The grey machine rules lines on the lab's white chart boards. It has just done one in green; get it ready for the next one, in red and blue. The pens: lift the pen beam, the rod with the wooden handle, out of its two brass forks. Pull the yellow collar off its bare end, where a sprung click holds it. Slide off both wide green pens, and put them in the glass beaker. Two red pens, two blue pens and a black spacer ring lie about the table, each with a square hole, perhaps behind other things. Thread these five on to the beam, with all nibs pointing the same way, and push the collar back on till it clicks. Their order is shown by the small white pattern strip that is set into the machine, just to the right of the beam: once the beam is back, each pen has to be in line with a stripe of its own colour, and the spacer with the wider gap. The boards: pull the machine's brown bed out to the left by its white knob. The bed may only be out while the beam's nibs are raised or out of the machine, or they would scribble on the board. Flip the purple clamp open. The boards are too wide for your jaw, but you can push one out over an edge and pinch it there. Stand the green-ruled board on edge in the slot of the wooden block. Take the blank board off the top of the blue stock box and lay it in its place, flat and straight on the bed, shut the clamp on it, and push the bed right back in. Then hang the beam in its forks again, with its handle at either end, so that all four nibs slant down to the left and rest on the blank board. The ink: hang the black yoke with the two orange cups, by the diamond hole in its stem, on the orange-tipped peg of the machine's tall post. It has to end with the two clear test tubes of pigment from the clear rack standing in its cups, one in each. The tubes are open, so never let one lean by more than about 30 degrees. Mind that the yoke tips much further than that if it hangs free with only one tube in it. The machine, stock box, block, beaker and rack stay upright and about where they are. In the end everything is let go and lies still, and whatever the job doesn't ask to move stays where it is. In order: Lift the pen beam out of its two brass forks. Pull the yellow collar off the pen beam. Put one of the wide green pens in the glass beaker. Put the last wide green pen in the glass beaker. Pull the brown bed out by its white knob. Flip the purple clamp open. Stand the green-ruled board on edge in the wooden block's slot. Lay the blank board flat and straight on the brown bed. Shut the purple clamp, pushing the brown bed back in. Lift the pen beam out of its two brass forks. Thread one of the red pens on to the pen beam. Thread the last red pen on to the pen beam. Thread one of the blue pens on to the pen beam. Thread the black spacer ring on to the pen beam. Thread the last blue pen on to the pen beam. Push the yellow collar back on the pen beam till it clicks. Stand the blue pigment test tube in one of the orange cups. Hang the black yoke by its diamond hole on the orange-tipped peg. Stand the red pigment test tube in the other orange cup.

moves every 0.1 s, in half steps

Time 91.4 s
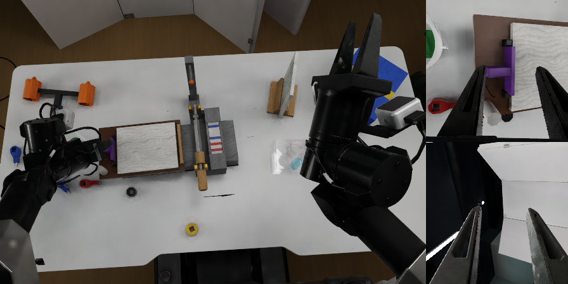C573 R546585314522458588486588545040 L431694308525581554593465509050

L504542496
L504544496496500498500
L504540496
L504532498
L508522498
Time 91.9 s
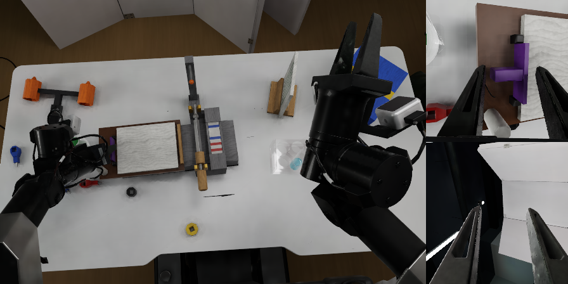C573 R546585314522458588486588545040 L432702307525581553593465510050

L514516501
L520504501
L522494501500500500500
L526484503
L532476504
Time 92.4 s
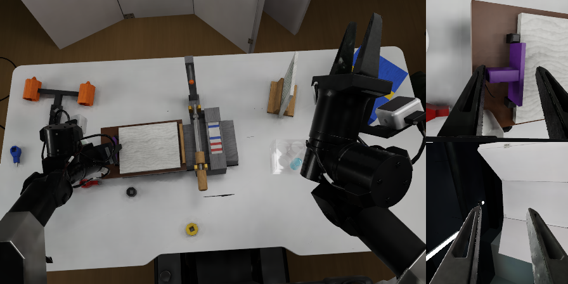C573 R546585314522458588486588545040 L436702307524582553593465512050

L538476504
L540478504
L550486507
L558494507498502498500
L574500508
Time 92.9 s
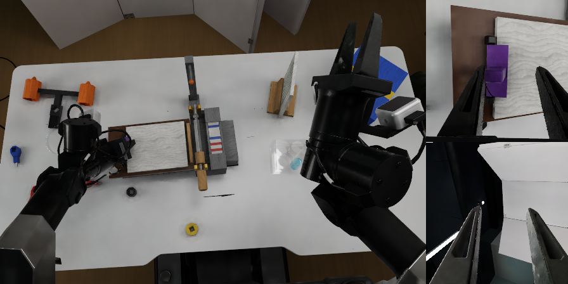C573 R546585314522458588486588545040 L446697309524581554593464512050

L584502509
L592504507
L598504507500506500500
L594504507500506500500
L592504507498506500500
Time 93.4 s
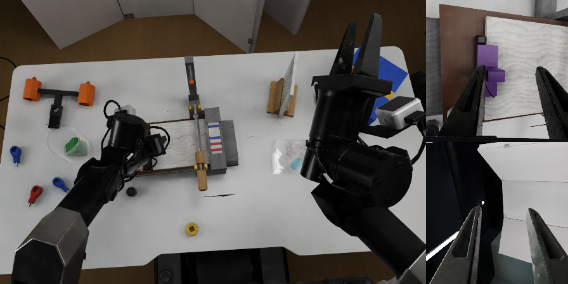C573 R546585314522458588486588545040 L465697311523581554593465513050

L574504506
L556504505
L540504504
L534504502
L522504501
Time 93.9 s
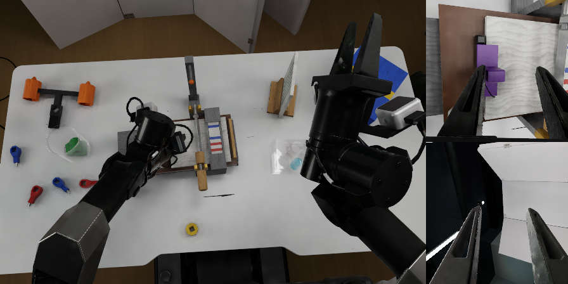C573 R546585314522458588486588545040 L476697312524582553593465512050

L512504501
L508504500
L508504500
L508504500
L508502500
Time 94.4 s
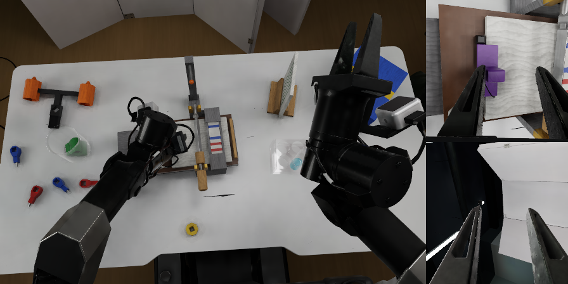C573 R546585314522458588486588545040 L476697312523582553593466512050

L508502500
L506502500
L506502500
L506502500
L506502500
L506502500
L506502500
L506502500
L506502500
R484522497494502494510 L494490500502502498494
R470542492487506487510 L484478499502502498494
R449578483477508473506 L482460499502500496495
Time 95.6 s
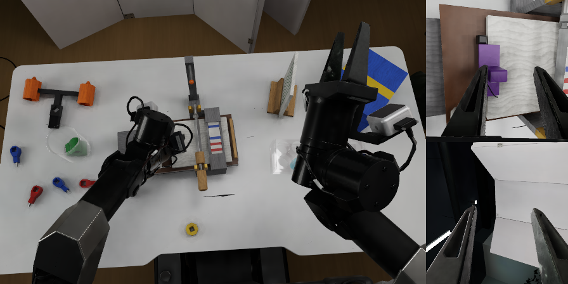C573 R543590312522462590494591540049 L475697312525582551593465511046

R435602474472508462500 L482446499
R426622470470506454500 L470440498500490502500
R422630468471504448500 L456444498498482504500
R424634466473502444500 L436472491492468508500
R426632464475500445500 L421492486487458511500
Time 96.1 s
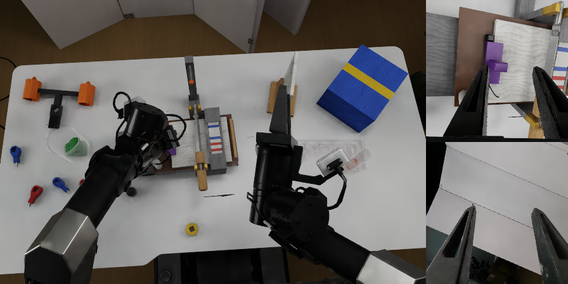C573 R526619304514476596536591518050 L470689310518585550591466524044

R430634462477498443500 L405508475483448517500
R430638460479498441500 L391514470483438521500
R436638454481496441500 L388520462485434523500
R439638451481494441500 L390522460487432525500
R443636449483496441500 L394528454489432525500
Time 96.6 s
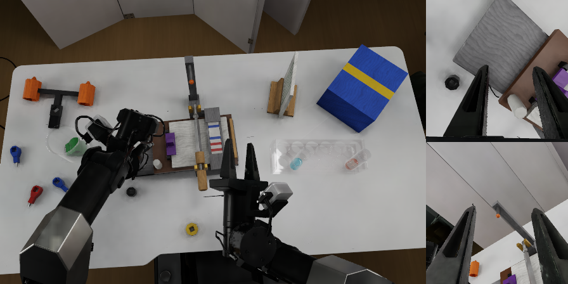C573 R511651293503488599577563506050 L448694303479590539567483573044

R445634445485494441500 L394534452493432524500
R443636445489492443500 L395542450491430522500
R443636445491492443500 L393544448491430520500
R447632447491492445500 L392548452489434521500
R453624449493492448500 L393548450487436521500
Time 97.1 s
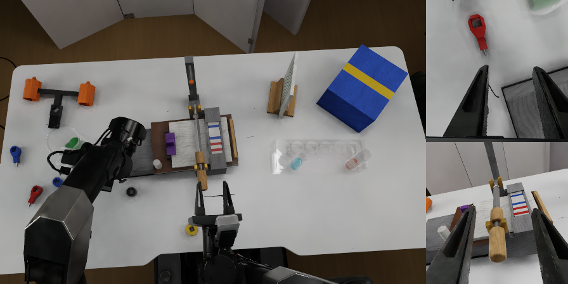C573 R498682280493498600598520507050 L426705293451586513515494599044

R466592462496494462500 L414536461487450517500
R477568473499494474500 L432522470489464515500
R491534487501498488500 L459504484493482510500
R500514496 L476494491496494506500
L484490493
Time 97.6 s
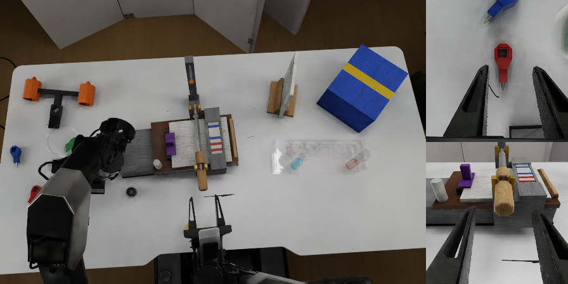C573 R494693275489500599599505511050 L417711289444583497495499600044

L484490493
L484490493
L484490491
L488492495
L494494498
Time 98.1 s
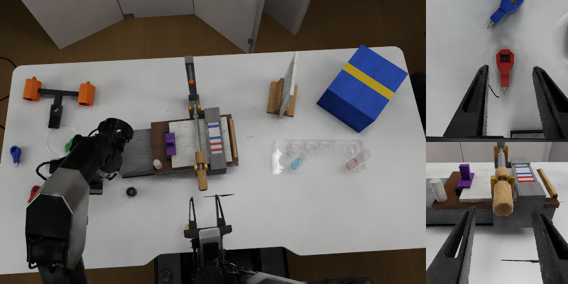C573 R494693275490500599599505510050 L416711289443582496494500600044

L496496498
hold
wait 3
R497506522 L498518498
R496514544 L496538496
R497516560 L492548494
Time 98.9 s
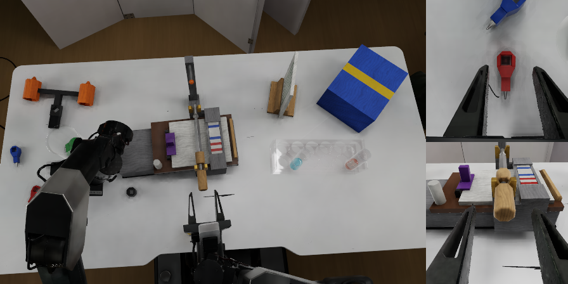C573 R494694278489500599599505511050 L415713288443582497493499600044

R497514564 L488548493
R497506556 L484544495
R497504550500502498500 L482538495
R498504530 L488522495
R499502514 L496510498
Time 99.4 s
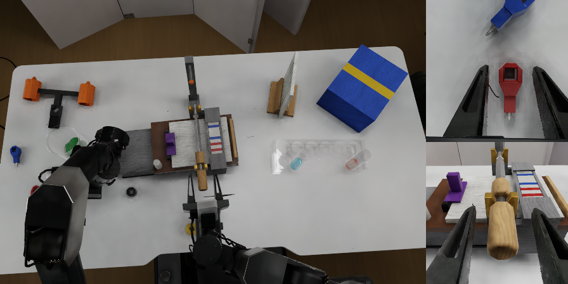C573 R493696290491500600599504509050 L412721287443582496493500600044

L500504500
L500504500
L500504500
L500504500
hold
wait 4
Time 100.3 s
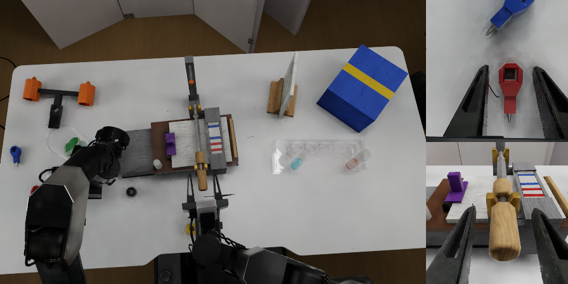C573 R493696290490500600599504510050 L411721288443582496493500600044

R502500500500500500460 L500500500500500500460
R502500500500500500460 L500500500500500500460
R500500500500500500465 L500500500500500500471
R500500500500502500480 L500500500500500500480
R502500500500502500480 L500500500500500500480
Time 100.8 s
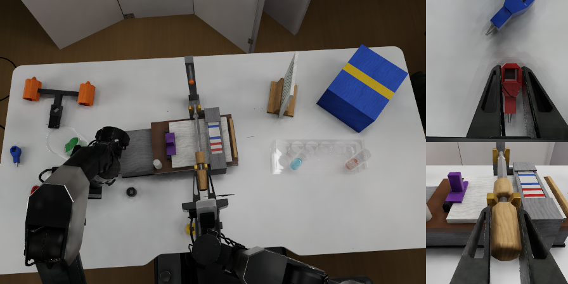C573 R493696290490500600599504510022 L411721287443582496493500600021

R500500500500500500480 L500500500500500500480
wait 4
R502478500 L504478500
R502456500 L508454500502502498490
R510438501498494504490 L530426508511512485490
R518420503497488512490 L549404511517524475490
R542420504493476518490 L571394514526536467490
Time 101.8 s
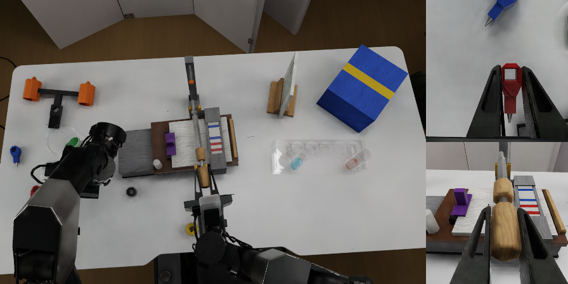C573 R494686290482503598598506517022 L418708288452588506505496600021

R562432503489466521490 L584400511530542462490
R588436495487458525490 L588402509534544460490
R601434485486452531490 L586402505534546462490
R613424478488456537490 L586402503534546462490
R620418474490462544490 L588402501536544462490
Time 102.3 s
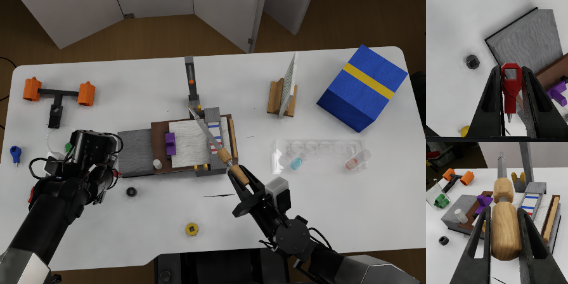C573 R514672287442506581577535553022 L440686290494591541537464585021

R614410468489466547490 L588400499536542462490
R608408466489470549490 L588398495536544460490
R591404455491466548490 L585398491534544460490
R575406444492460544490 L583398488534544460490
R560416431494456532490 L579402484534544462490
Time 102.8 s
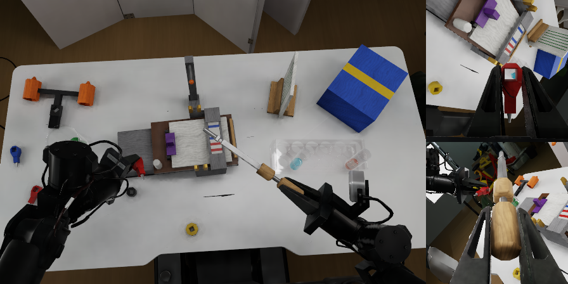C573 R533652274417487554532568566022 L462663289544569557545428553021

R550426425499454520490 L577404480534544462490
R535448438501464510490 L573406478532544462490
R526464455504478504490 L571410478532544464490
R513482477502488502490 L567416478532546466490
R506488492 L563422475532548468490
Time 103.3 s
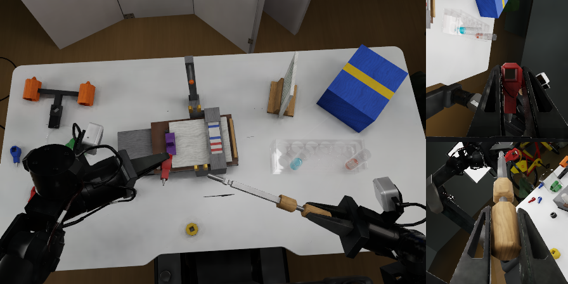C573 R539643262407482532510571570022 L480640284583533545530406512021

R502494500 L558438473527542473490
R500496498 L554454471523536477490
R500496498 L551482475513522487490
L547498481504508496490
L529502486
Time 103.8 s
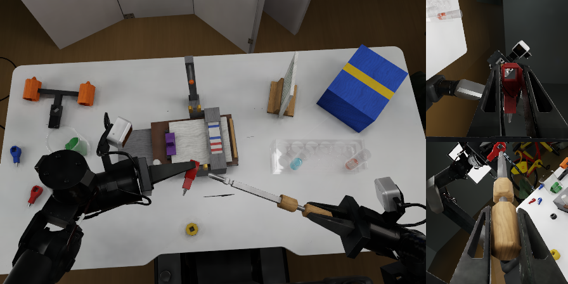C573 R539643262407481532510570571022 L491632279594516530519402493021

L513500491
L502498496
hold
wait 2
L504504498
L506510498
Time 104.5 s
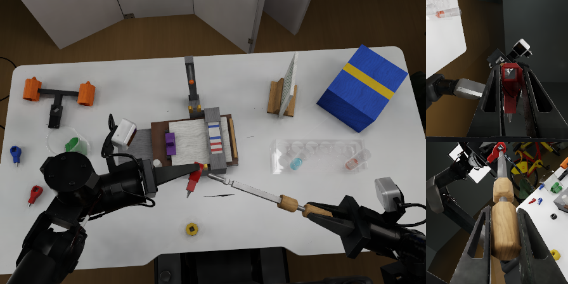C573 R539642262407481532510570571022 L493633278594516529518402493021

L512510495
L516506493
L521504491
L523504491
L533506486
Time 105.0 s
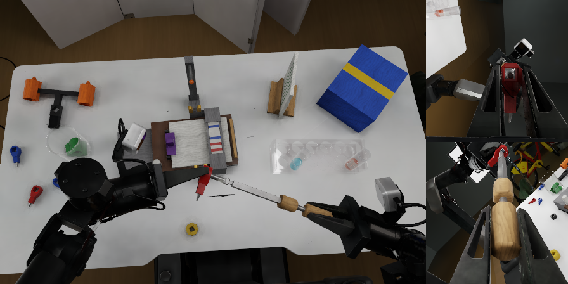C573 R540642262407481532510570571022 L497635277594516530518402493021

L541508482
L551512481
L555512481
L551514481
L543512482
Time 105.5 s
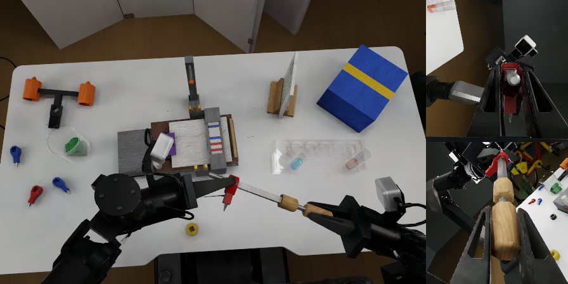C573 R540642262407481532510570571022 L509637273594515530518402493021

L525508489
L510504495
hold
hold
L502502500498502500524
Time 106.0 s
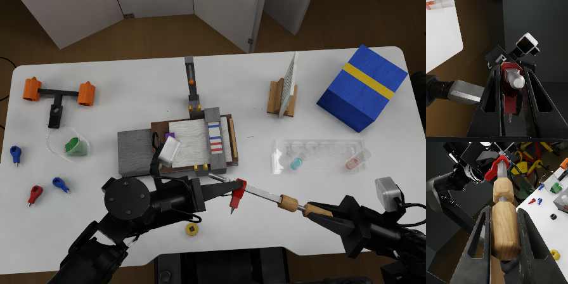C573 R540642262407481532510570571022 L511637272594515529518402493023

L502502500498502500524
L500502502500500500518
hold
hold
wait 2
L474494493
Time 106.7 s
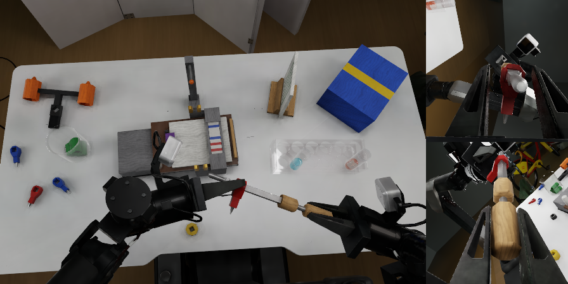C573 R540642262407481532510570571022 L510638272595516528518402494043

L451490485
L423492482504496504500
L409498479508494508500
L393530480511490521500
L383558482514486533500
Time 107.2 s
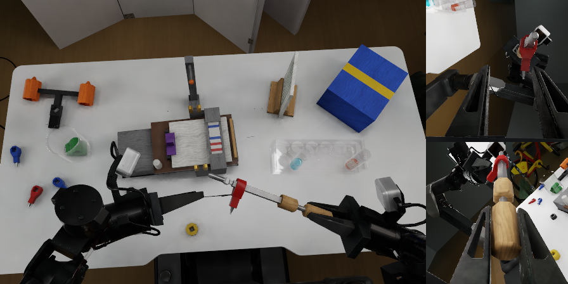C573 R540642262407481532510570571022 L490642268591525533530405488043

L377576481512484539500
L377580481508482540500
L378586499502480544500
L377588513497480546500
L378588529492482544500
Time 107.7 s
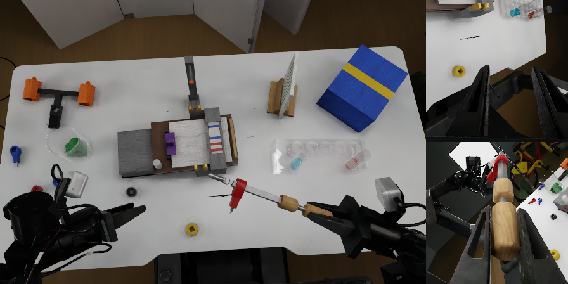C573 R540642262407481532510570571022 L461663267571555545566426487043

L378588539488482543500
L375586543488488541500
L376582539488494539500
L372580535490498538500
L372578529492504538500
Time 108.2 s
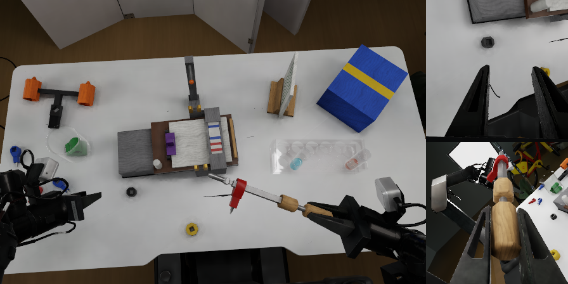C573 R540642262407481532510570571022 L430684276543579544589456491043

L368574525492510538500
L366572525492514538500
L364570527490516538500
L364568527488520535500
L372566525486520531500
